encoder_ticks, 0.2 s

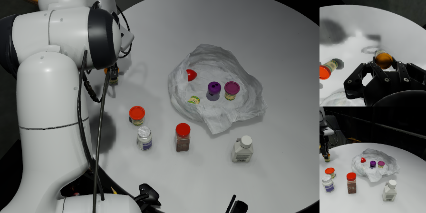R joints 36 45 -7 -101 5 144 72, 561 320 47, -1 -1 -100, 71 70 -2, 50. Camera -90 -233 1101, 48 27 -83, 48 -87 0
2457,2556,1970,901,2103,3690,2865,50

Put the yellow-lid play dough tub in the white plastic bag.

2422,2474,1960,848,2104,3653,2827,25
